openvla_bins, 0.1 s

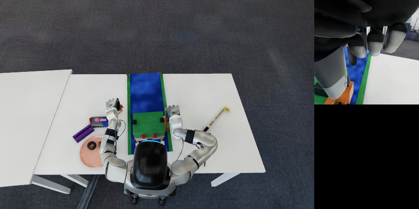R 62 64 1066, -6 44 89, 11 89 -44, 28, tips -12 -78 125, -13 -118 124, -1 -83 78, 13 -85 73, 29 -88 66. L -226 11 1177, 48 13 87, -40 -85 35, 17, tips 22 77 131, 19 106 131, 19 80 82, 32 83 74, 44 86 63. Camera 1119, 2 -51 -86

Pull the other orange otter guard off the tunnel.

127 128 128 126 129 127 94 128 128 128 128 128 128 128 128 128 128 128 128 128 128 128 128 128 128 128 128 128 0 128 128 128 128 128 128 128 128 128 128 128 128 128 128 128
